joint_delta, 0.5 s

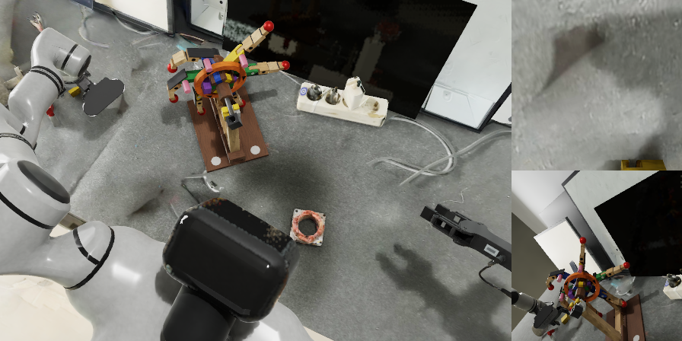R joints 15 73 -90 -64 130 88 -48, 340 -201 289, 23 90 -38, 60 -43 -67, 43. L joints -17 -84 97 47 -28 -56 -252, 309 639 32, 15 48 -86, -96 29 0, 60. Camera 2 -65 1013, 32 19 -93, 51 -86 0

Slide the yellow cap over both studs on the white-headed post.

R500500500500500500500501 L486496499457486526526459
